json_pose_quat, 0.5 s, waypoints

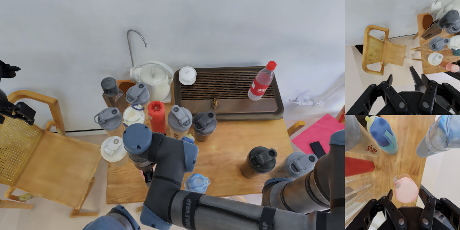R 287 84 130, 0 0 -100, -99 -17 0, 84. L 397 447 354, 0 1 -100, -14 -99 -1, 87. Camera 63 13 997, 45 -3 -89, -7 -100 0
{"right": {"position": [0.287, 0.084, 0.130], "rotation": [0.001, 0.764, -0.645, -0.001], "gripper": 0.084}, "left": {"position": [0.397, 0.447, 0.354], "rotation": [0.003, -0.997, 0.071, 0.000], "gripper": 0.087}}

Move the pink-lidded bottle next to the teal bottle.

{"right": {"position": [0.287, 0.083, 0.121], "rotation": [0.003, 0.764, -0.645, -0.001], "gripper": 0.080}, "left": {"position": [0.398, 0.447, 0.354]}}
